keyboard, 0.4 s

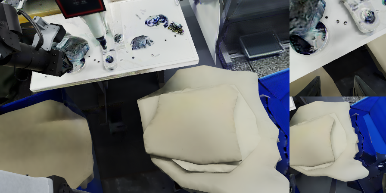R 306 247 162, 8 88 47, 98 1 -18, 98. L -288 446 361, 17 87 47, 95 -2 -31, 39. Camera 568, -9 88 47, 100 10 0

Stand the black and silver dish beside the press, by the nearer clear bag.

L> a2 f31 w24 i1 e1 x9
